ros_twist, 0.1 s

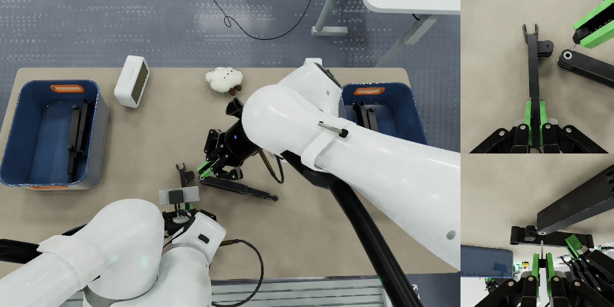R 480 38 84, -28 62 -73, -91 -41 0, 12. L 392 83 29, 56 9 -82, 16 -99 -1, 11. Camera 300 3 717, 33 -4 -94, -2 -100 3

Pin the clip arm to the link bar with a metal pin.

right_twist: {linear: {x: 0.003, y: 0.004, z: 0.002}, angular: {x: 0.00, y: 0.00, z: 0.00}}
right_gripper: {position: 0.000}
left_twist: {linear: {x: 0.000, y: 0.000, z: 0.000}, angular: {x: 0.00, y: 0.00, z: 0.00}}
left_gripper: {position: 0.000}
